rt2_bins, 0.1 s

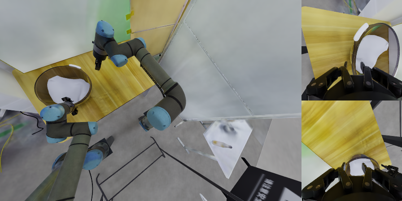R 563 -30 1071, 18 30 -94, -87 50 0, 61. L 431 260 893, 39 -2 -92, 92 -5 39, 50. Camera 85 22 1710, 7 -38 -92, -53 -80 29

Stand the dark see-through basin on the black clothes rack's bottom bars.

0 128 128 128 128 128 128 76 131 128 120 128 128 128 111
